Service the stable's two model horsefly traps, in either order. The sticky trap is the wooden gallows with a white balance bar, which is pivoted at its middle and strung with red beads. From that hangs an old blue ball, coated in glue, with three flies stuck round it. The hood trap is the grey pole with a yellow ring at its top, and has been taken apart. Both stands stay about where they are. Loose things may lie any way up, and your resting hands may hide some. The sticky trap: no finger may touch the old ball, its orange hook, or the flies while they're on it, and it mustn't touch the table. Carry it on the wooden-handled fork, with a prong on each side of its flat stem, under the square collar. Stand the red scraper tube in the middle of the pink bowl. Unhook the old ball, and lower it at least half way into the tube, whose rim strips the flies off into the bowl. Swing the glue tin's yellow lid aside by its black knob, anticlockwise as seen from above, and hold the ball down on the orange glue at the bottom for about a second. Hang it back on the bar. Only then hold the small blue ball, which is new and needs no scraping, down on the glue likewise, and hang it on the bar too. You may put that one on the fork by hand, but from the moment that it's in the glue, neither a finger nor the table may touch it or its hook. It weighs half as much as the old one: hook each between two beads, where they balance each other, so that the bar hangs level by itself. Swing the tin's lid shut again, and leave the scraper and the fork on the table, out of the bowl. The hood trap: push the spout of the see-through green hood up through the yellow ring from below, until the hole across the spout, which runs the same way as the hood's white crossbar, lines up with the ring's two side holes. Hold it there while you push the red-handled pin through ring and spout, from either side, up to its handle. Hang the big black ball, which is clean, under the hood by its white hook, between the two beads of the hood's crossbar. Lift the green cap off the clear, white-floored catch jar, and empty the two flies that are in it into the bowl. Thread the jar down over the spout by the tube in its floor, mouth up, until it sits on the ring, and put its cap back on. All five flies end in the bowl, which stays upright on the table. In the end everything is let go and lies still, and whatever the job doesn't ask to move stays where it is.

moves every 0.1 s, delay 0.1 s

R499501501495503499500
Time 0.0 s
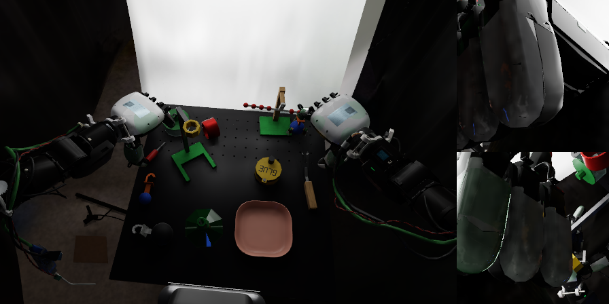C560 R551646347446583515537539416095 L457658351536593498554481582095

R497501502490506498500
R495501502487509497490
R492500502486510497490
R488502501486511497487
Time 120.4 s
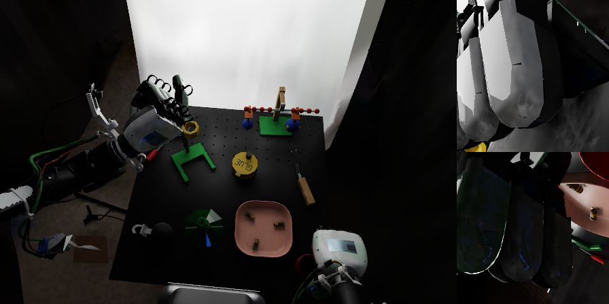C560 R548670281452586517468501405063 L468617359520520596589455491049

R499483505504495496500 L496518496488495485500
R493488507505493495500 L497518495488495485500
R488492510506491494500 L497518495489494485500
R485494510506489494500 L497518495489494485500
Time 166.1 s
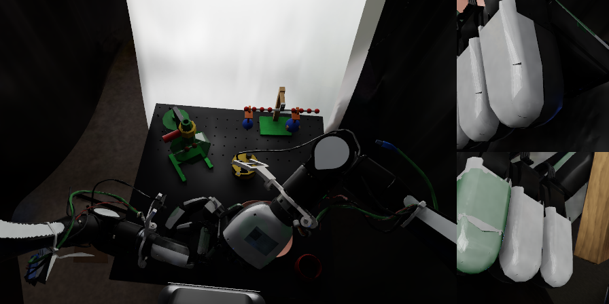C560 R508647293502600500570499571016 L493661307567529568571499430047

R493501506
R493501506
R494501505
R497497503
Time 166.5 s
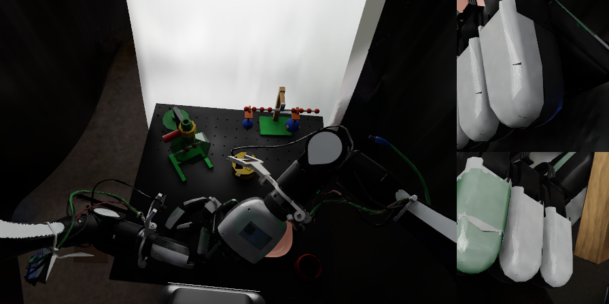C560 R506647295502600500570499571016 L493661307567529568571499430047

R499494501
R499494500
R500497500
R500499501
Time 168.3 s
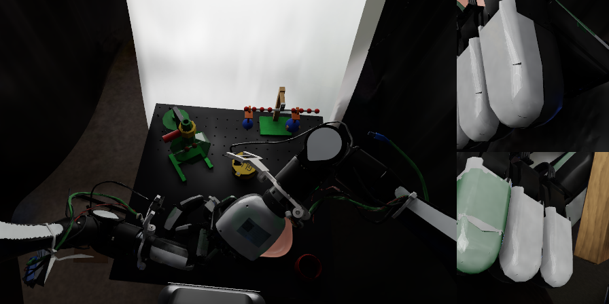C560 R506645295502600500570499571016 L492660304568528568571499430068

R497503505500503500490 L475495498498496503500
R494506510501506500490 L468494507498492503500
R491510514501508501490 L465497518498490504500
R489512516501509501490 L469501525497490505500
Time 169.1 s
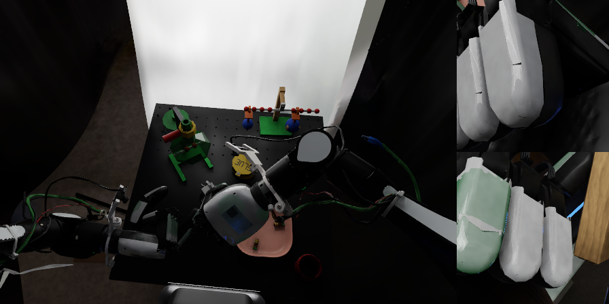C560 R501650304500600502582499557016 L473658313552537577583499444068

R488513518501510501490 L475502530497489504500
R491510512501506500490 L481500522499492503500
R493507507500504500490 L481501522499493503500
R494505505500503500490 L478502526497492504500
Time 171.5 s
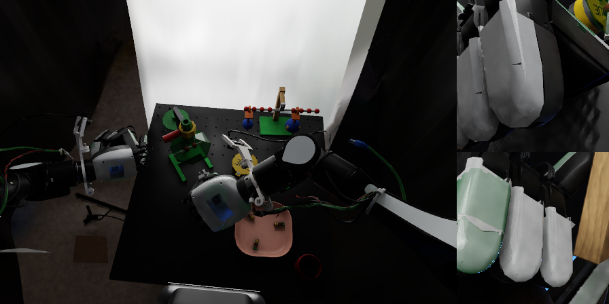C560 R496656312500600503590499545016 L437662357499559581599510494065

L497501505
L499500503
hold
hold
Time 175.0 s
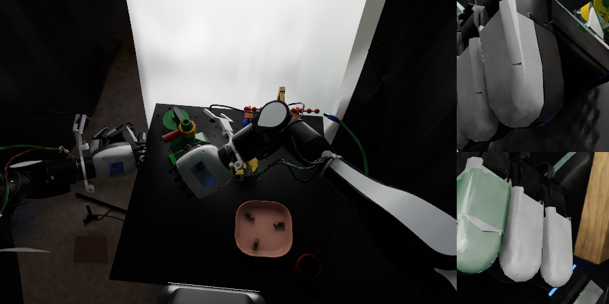C560 R487658328499600503588499548016 L436662359497559581599510496065

R507500493
R510500490
R512500487
R512500487
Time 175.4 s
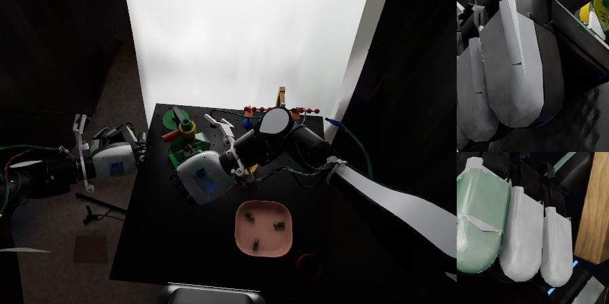C560 R488658325499600503587500549016 L436662359497559581599510496065

R510500493
R509500495
R508500495
R508500494
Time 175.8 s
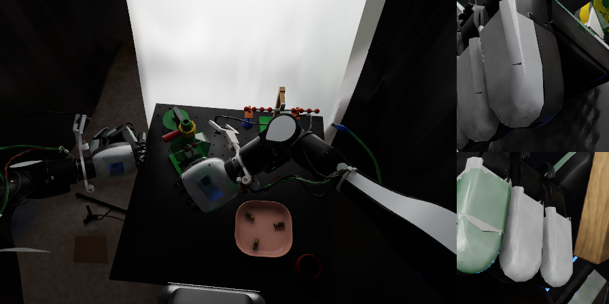C560 R491658321499600503587500549016 L436662359497559581599510496065

R508501494
R508501494
R507500494
R506500496
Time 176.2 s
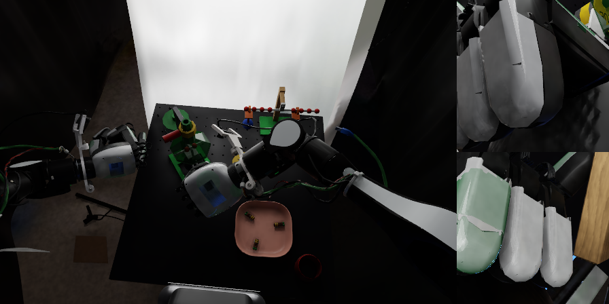C560 R492657319498600503587500549016 L436662359497559581599510496065

R505501499
R504501501
R503500501
R502500501
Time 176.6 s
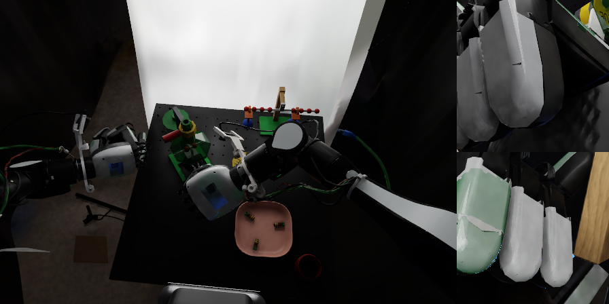C560 R493658318499600503587499549016 L436662359497559581599510496065

R502500501
hold
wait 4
R509501497502501501490 L501499503495496498500
R517501493503502502490 L503498506491493495500
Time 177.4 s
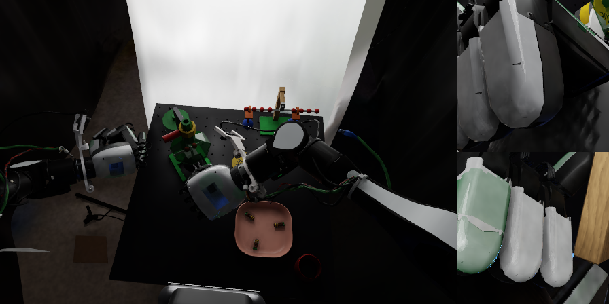C560 R493658318499600504587499548016 L436662359497560580599510497065

R531503498505505503490 L505494507491492493495
R540505506507507503490 L504493508491491493495
R539506509506508502490 L503494507493493495500
R539506511506508502490 L503495506493493495500
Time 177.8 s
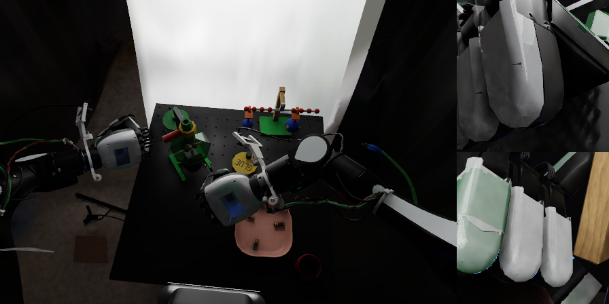C560 R502658318494599513589500545016 L438662362494572570600501508061

R540505513508507503490 L504496506492493494500
R539506511507507503490 L505496506492493495500
R541508513506508502490 L505496506492493495500
R542509514506508501490 L505496506492492494500
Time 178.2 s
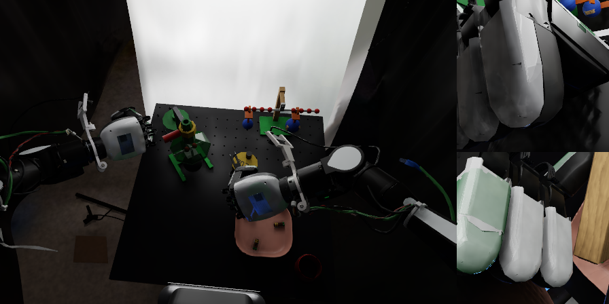C560 R516660323489596526593501538016 L439661364493582557598494520061

R541509514506508501490 L504496506493492494500
R541511515507508501490 L505496506492492494495
R541514515506508500490 L506497505491492493495
R538515513505507500490 L506496506493493494500
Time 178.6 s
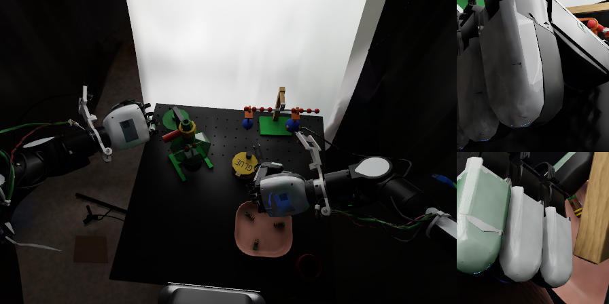C560 R527662328488593536595501530016 L440660365495588547594489531059

R536516514505507500490 L505497506493492494500
R535518514505507500490 L507498505492492494500
R530517513505506500490 L505497505493492495500
R527521511504505500490 L506496507492491493500
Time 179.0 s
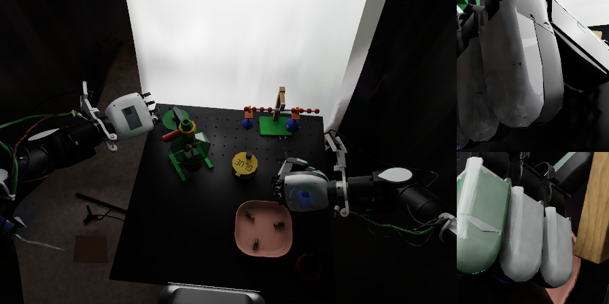C560 R544667336493588547598498518016 L442659367499594534588485545057

R524524510504504501490 L506497507490489491500
R513527505 L507496508490487491495
R505529500 L507496507489487492495
R497520498 L508496507490487491495
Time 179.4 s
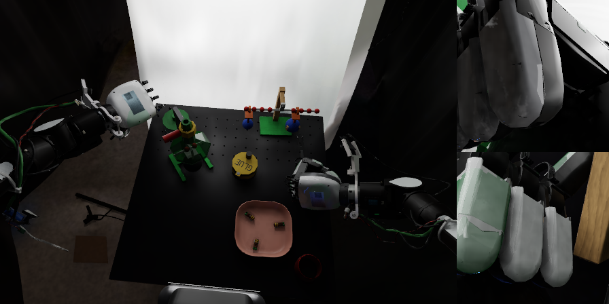C560 R552675339495585552599497514016 L445659369507598518577483562054

R494513497 L508496508491487491500
R495507498 L508497506490486490500
R498506499 L507497507491486491500
R498503500500500501523 L508498506492486491500
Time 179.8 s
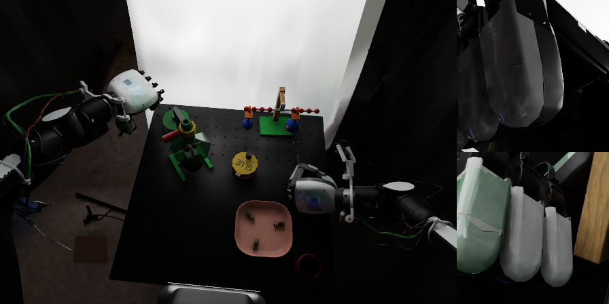C560 R550678338493586551599499515016 L447658371519598506560484578052

R499502499500500501523 L508498506492486491500
R498501499500500501518 L509500505492486490495
R498502499499500500511 L507499506493486491495
R498502499499500500508 L508500504493486490495
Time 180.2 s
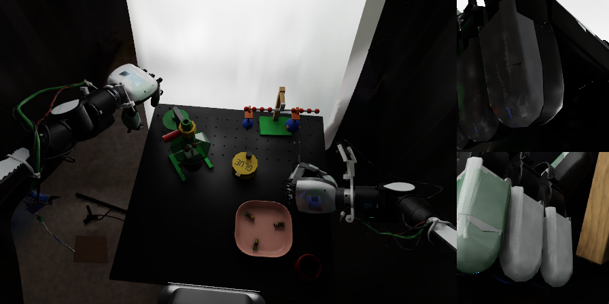C560 R550678339493586551599499514027 L450657373533594499540487591049

R499502499500499500506 L507501505493486490500
R499502499500499500505 L508502504494485489500
R499501499500500500505 L507503504494485489500
R499501499500500500505 L508504503496485489500
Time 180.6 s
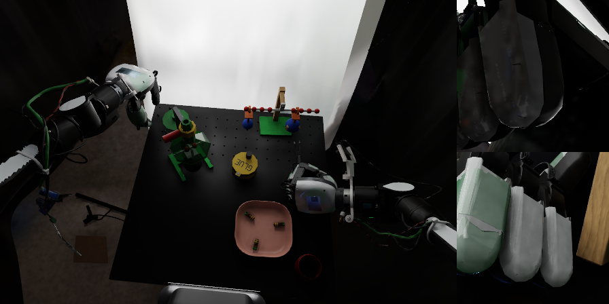C560 R550678339493586551599500515029 L453658374549587498518492598047

R500500500500500500505 L507505503497485490500
R501500500500500500505 L505506503497486492495
L507507502497486489495
L508507501498487489495
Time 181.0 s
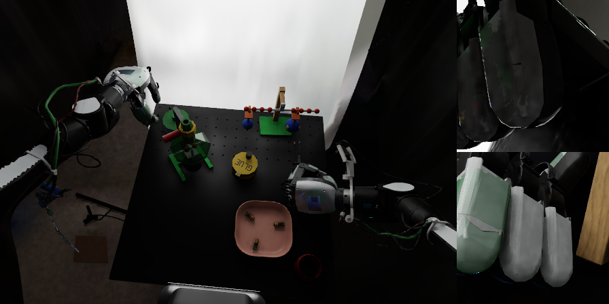C560 R550678338493586551599499515029 L454658376561579507497494600045

L506508500498488491500
L505507500499492494500
L505507500499492493500
L506507500499490491500
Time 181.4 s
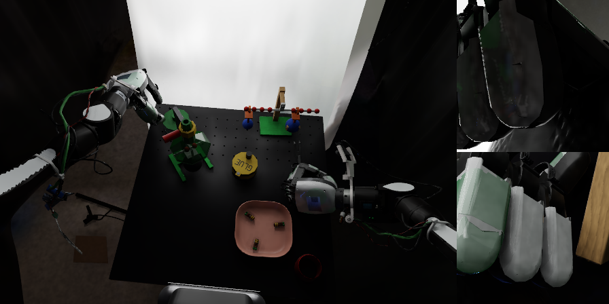C560 R550678338493586551599499515030 L457660377571568517478498598042

L504507499500492493500
L503505498500497498500
L501504498
hold
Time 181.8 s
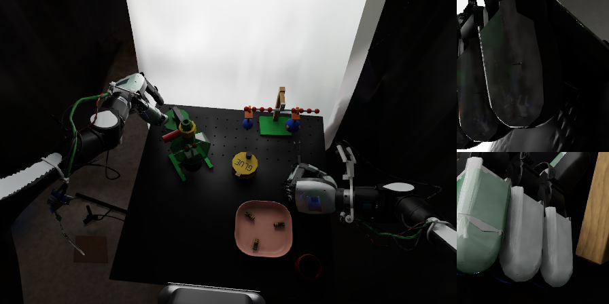C560 R550678338493586551599499515030 L458661377574563522471500596042

hold
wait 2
L505505501
L510510503
L514512503
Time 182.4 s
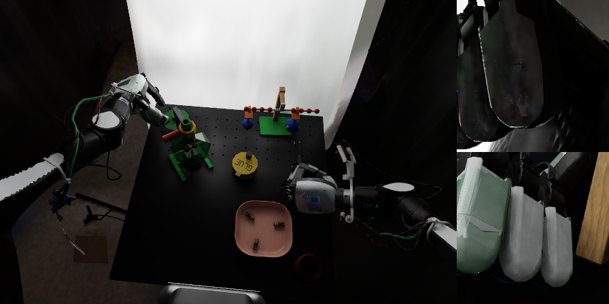C560 R550678338493586551599499515030 L459662377574564522471500596042

L514512502
L513510502
L510508502
L506505502
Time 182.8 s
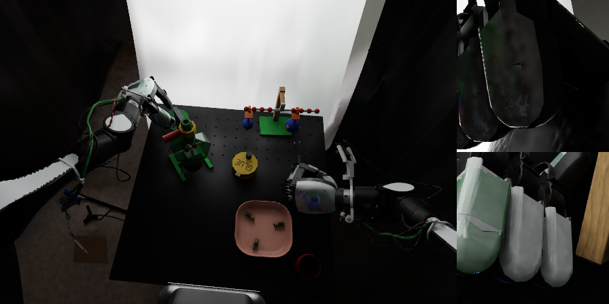C560 R550678338493586551599499515030 L464666378574564522472500596042

L505504501
L505504502
L506505502
L506506502
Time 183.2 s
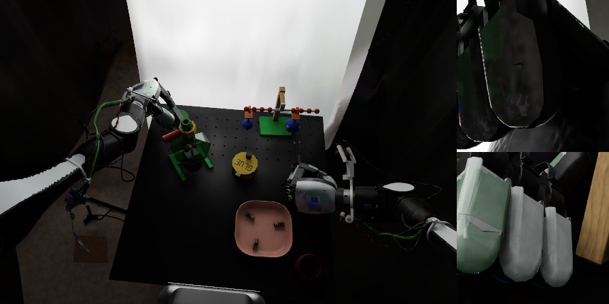C560 R550678338493586551599499515030 L465668379574564522472500596042

L505504501
L503502500500500500460
L501500500500500500460
L499500501500500500476
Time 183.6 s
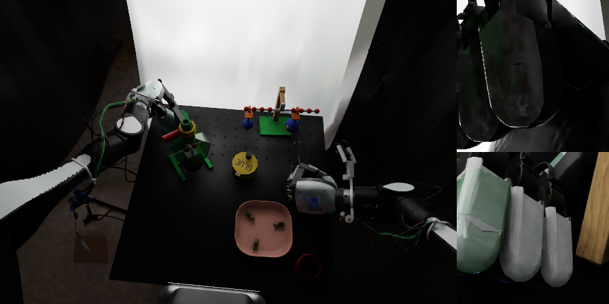C560 R550678338493586551599499515030 L467669379574564521472500596014

L499500501500500500489
L499500501500500500489
L499500500500500500489
hold
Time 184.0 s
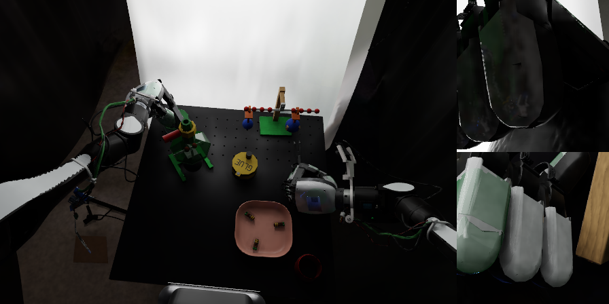C560 R550678338493586551599499515030 L467669379574564522472500596014

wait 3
R501489498 L499494500
R502479496 L498489500
R498468497500501504500 L494483496
R497462500500502507500 L491479491
R491462505499502511500 L484481481502499499490
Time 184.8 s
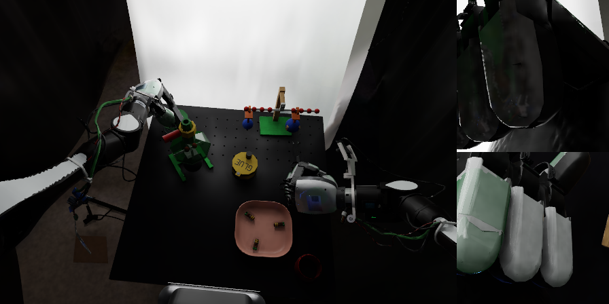C560 R548670337489586549599504515030 L466665377574564520473501596014

R486464509498502515500 L477484473
R488475508499502511500 L478491479
R487479506498501510500 L478496477
R484477507497501513500 L480499471
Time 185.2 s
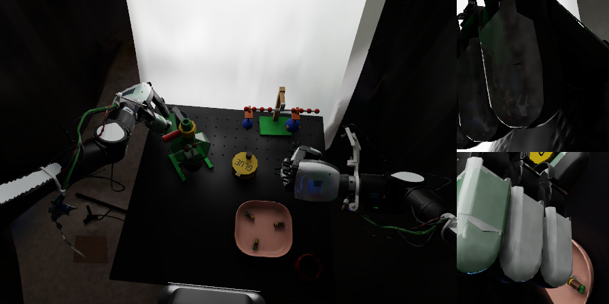C560 R543660339477585547597520512030 L461661369574563522472500596014

R485478507499501512500 L483501471
R485478507498501512500 L485503469
R482478506497500513500 L487505466
R483478506498500512500 L489506468
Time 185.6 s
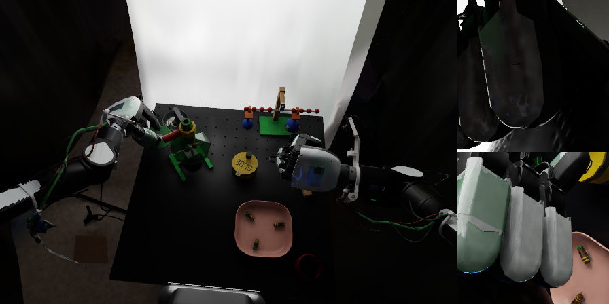C560 R538652341464582544593536508030 L457662358575563522472500596014

R482477507498501513500 L492508467
R481475508497502514500 L494509465
R482479506498501512500 L496509469
R481477506498500513500 L497511471
